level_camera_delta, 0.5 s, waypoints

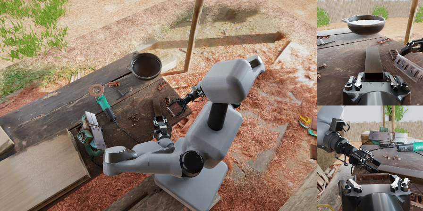R 92 1194 656, -79 24 -56, -58 0 82, 83. L 7 1216 637, -14 40 90, 99 0 15, 46. Camera 1228, 0 86 51, 100 -1 0

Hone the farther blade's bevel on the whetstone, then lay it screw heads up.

R500509499500500500478 L500500500500500500454
